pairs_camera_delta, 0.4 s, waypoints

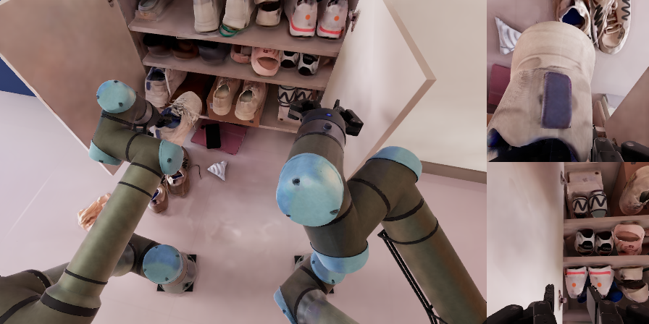R 179 -124 524, 33 -54 78, -94 -30 19, 35. L -299 -139 871, -1 4 100, -100 -2 -1, 19. Camera 1063, 0 -53 -85

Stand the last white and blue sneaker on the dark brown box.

R: position x=+0 y=+0 z=+0 grip=-1 | L: position x=+0 y=-27 z=+20 rotation rx=-0.1 ry=+0.0 rz=+0.0 grip=-19
